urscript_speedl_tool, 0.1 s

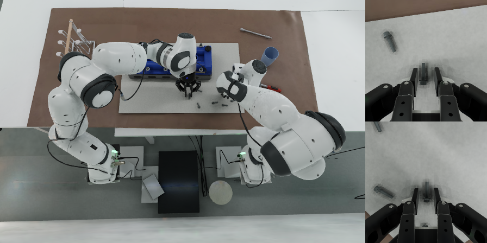R 229 1125 503, -25 96 8, 68 11 73, 27. L 32 1120 493, 4 92 -40, -99 9 9, 27. Camera 1149, 0 96 29, 100 0 0

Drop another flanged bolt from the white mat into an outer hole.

speedl(in_tool([0.000, 0.000, 0.000, 0.00, 0.00, 0.00]), a=5) # right
rq_move(177) # right
speedl(in_tool([-0.007, -0.001, 0.007, 0.00, 0.00, 0.00]), a=5) # left
rq_move(176) # left
